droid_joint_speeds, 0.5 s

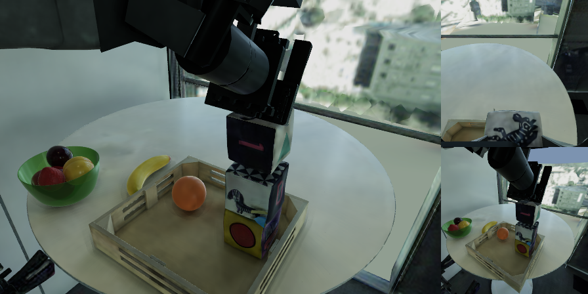R joints -32 118 117 -30 -32 -16, 516 -234 261, 90 5 -44, 5 -100 -2, 64. Camera 152 -406 433, 73 48 -50, 56 -83 2

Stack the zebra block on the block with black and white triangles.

[0.00, 0.01, 0.02, -0.01, 0.00, 0.00, 0.28]
